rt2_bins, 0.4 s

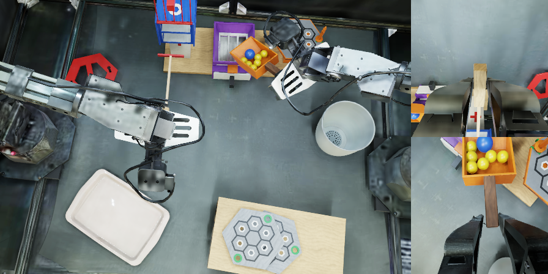R 172 -130 140, 31 26 -91, 69 -72 3, 15. L 14 124 189, 28 2 -96, -7 100 0, 13. Camera -225 24 916, 29 2 -96, 10 -99 1

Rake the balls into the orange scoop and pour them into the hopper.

0 135 134 141 104 153 126 255 128 128 128 128 128 128 255
